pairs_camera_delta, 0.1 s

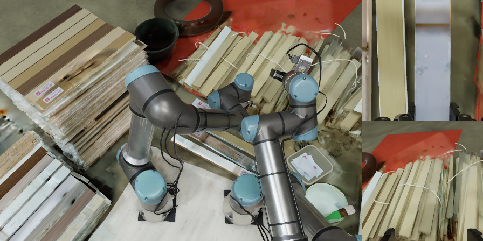R 393 -154 1244, 17 -21 96, 92 37 -8, 88. L 253 11 1597, 1 54 84, 57 -70 44, 42. Camera 1418, -2 -54 -84

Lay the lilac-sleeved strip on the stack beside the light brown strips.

L: position x=-4 y=-24 z=-21 rotation rx=+1.0 ry=+1.5 rz=+0.8 grip=-40
